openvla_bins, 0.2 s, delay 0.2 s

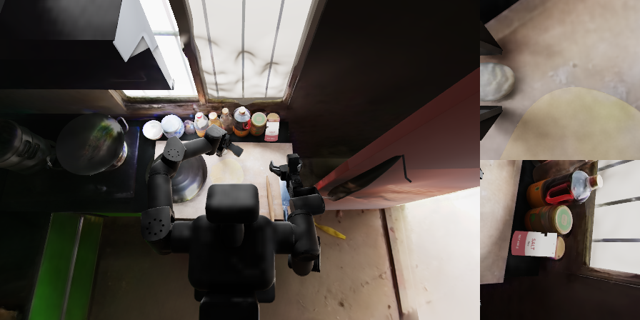R 204 -4 1200, -11 -60 79, 99 -13 5, 107. L -100 -55 1465, -1 29 96, -54 81 -25, 54. Camera 1403, 0 -30 -95

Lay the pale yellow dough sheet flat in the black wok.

128 128 128 128 128 128 255 139 130 107 129 132 139 107
